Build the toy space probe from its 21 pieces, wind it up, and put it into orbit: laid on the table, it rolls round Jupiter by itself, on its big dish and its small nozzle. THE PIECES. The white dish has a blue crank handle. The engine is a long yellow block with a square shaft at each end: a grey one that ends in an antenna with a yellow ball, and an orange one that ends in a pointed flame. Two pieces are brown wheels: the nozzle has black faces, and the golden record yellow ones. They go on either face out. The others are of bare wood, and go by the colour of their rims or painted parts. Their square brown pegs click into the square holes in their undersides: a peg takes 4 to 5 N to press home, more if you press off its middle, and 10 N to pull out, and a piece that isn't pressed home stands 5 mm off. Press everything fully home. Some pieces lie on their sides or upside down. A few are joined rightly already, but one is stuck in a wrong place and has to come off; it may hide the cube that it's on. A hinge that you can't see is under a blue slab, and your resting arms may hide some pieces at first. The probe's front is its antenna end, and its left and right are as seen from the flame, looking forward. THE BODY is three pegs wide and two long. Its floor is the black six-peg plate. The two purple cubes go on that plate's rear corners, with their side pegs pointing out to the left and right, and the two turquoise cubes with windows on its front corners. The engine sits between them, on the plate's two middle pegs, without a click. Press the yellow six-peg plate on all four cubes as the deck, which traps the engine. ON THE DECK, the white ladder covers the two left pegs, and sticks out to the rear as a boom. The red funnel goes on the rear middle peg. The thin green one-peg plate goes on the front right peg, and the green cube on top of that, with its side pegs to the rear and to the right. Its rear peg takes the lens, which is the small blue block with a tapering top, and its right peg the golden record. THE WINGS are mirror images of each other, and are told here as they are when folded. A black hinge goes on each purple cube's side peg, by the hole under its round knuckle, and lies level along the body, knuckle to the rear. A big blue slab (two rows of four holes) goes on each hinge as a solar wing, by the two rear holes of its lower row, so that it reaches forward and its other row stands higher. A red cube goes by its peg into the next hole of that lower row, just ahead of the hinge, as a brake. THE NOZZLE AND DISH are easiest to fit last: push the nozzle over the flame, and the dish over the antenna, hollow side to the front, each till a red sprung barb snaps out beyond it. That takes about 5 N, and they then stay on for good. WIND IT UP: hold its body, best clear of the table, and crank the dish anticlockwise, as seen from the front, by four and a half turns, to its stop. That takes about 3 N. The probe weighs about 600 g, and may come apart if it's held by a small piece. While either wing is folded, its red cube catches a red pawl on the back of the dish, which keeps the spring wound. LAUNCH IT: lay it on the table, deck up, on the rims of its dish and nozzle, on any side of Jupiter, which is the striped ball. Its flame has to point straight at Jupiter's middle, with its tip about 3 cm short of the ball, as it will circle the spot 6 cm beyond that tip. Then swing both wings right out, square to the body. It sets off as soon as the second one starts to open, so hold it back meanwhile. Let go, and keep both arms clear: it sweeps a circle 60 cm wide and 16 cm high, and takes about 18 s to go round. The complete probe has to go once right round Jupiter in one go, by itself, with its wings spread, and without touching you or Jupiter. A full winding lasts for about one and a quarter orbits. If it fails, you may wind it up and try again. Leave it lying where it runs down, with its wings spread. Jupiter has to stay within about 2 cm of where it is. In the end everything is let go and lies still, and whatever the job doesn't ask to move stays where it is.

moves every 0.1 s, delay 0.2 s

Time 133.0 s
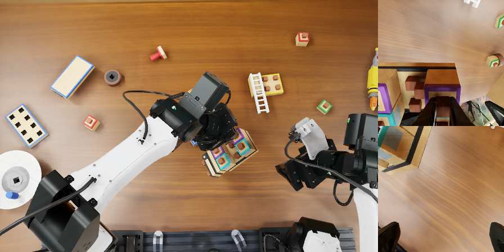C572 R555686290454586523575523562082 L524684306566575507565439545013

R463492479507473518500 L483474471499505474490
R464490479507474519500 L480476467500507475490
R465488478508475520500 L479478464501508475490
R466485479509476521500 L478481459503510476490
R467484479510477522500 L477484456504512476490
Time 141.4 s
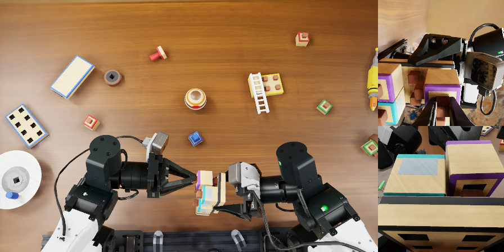C572 R513682271410543497506521598064 L500672277599513500513403523013

R496489495501495505490 L495488494506506498490
R496489495501495505490 L498487494506506497490
R496489495501495505490 L500487496508506497490
R496489496501496504490 L502488496506505497490
R496490496501496504490 L502489496505504497490
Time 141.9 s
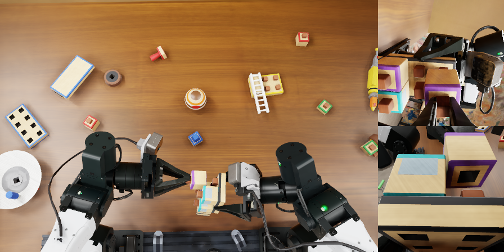C572 R513682271410543496506521598064 L498672277599514499513404523013

R497490496501496504490 L502490496504504498490
R497490497501496504490 L502492496502504498490
R497490497501496504490 L502493497502504499490
R497491498502497503490 L502494497502503499490
R498492499502499502490 L501496498
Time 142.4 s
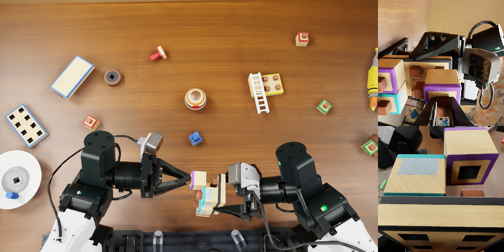C572 R513681270409541494504522598064 L498670276599512498512403519013

R499494500
R499494501
R499495501
R499495501
R499496501
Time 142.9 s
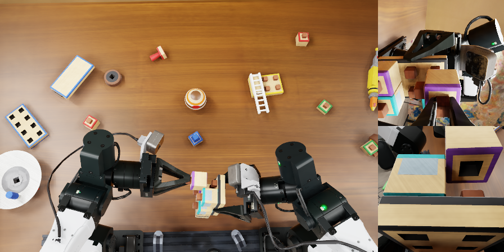C572 R512680269409540493502521598064 L498669276599511497512402517013

R500498501
hold
hold
hold
hold
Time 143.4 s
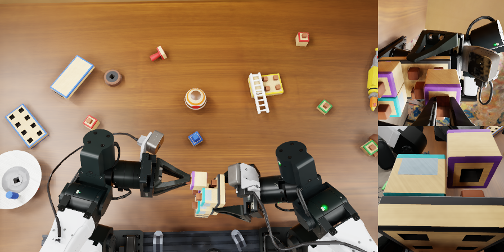C572 R512679270408540493502520598064 L498669276599512496512402518013

L501498505508500499490
L501495509516500499490
L502494513523500499490
L501493514527500499490
L501493516529499499490
L501493516530499499490
L501494517530499500490
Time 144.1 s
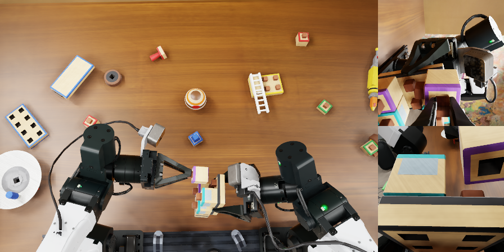C572 R512679270408540493502520598064 L499666280599511497511401494013

L501494517530498500490
L501494518531497500490
L500495519531497500490
L500495520530497500490
L500495520530497500490
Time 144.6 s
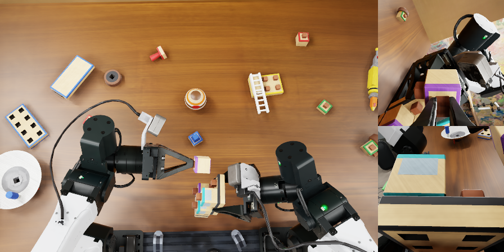C572 R512679270408540493502520598064 L500663285600510500509410458013

L499495520530496501490
L499496520530496501490
L498496521530496501490
L498496522530496501490
L498496522530495501490
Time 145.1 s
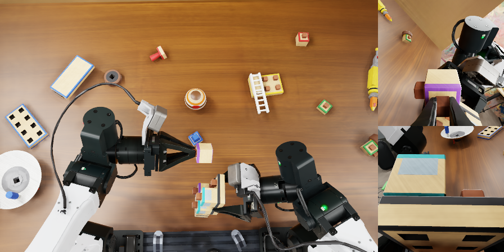C572 R512679270408540494502520598064 L500661290600509502508430429013

L498496522530495500490
L497497521529495501490
L497498521528495501490
L497497522529495501490
L497497522529495501490
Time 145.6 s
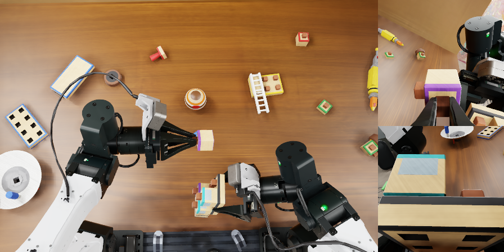C572 R512679270408540494502520598064 L501659296600507506508461408013

L497499517520495502490
L497499516519495502490
L497499516518495501490
L497500517518495501490
L496501517518494501490
